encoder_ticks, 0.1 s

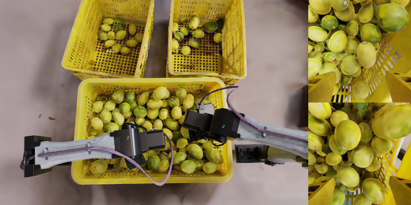R joints 72 98 83 -79 0 65, 89 -194 323, -2 -6 -100, 13 -99 6, 77. L joints -83 120 115 -89 9 -14, 23 84 331, -16 6 -99, -92 -37 12, 69. Camera 43 10 1070, 22 -1 -98, -1 -100 1
2865,3158,2989,1149,2048,2784,77,1104,3419,3358,1037,2145,1884,69

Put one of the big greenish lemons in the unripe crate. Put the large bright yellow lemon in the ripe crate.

2874,3170,2993,1139,2044,2798,77,1096,3448,3388,996,2154,1871,69
